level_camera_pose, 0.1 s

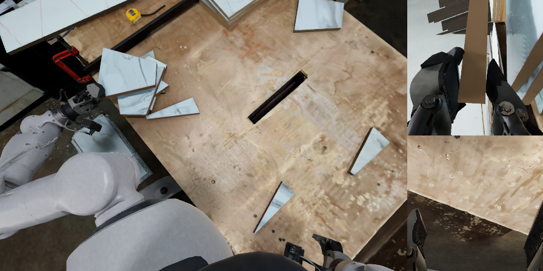R 327 604 -206, 9 100 -4, 30 1 95, 95. L -366 638 323, 82 -3 57, 2 100 2, 18. Camera 755, 0 97 24, 100 0 0
R582651199509600496530501595095 L409659331582497557502600502018

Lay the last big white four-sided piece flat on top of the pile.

R582651199509599497530500595095 L409664331582497557502600502000
